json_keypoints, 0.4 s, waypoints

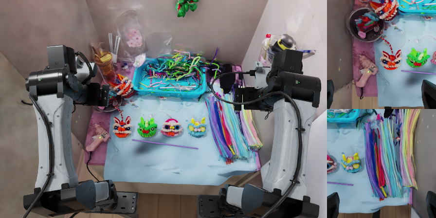R 276 -262 314, 46 2 -89, 1 -100 -1, 97. L 277 259 320, 49 1 -87, -1 -100 -1, 98. Camera -106 1 860, 54 3 -84, 4 -100 -1
{"right": {"points": [220.6, -263.6, 419.9, 275.8, -203.2, 314.4, 276.8, -320.3, 312.9]}, "left": {"points": [218.2, 258.4, 424.4, 276.2, 200.3, 318.9, 277.1, 318.1, 320.3]}}

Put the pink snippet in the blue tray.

{"done": true}
